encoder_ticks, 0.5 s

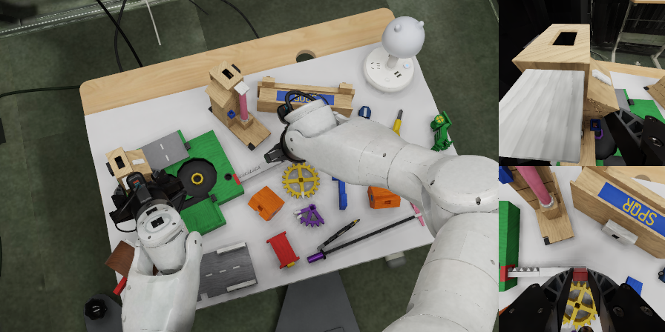R joints -31 -48 -7 -69 101 36 -23, 470 -238 70, 25 5 -97, 20 -98 1, 22. L joints 92 -96 -69 -87 -17 29 41, 470 96 133, 74 19 -64, 24 -97 -1, 58. Camera 83 -37 1230, 31 -8 -95, -26 -96 0
1696,1500,1969,1261,3198,2463,1781,22,3092,953,1266,1063,1859,2374,2519,58

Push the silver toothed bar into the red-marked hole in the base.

1686,1478,1980,1232,3228,2456,1721,0,3092,951,1268,1062,1859,2374,2518,17
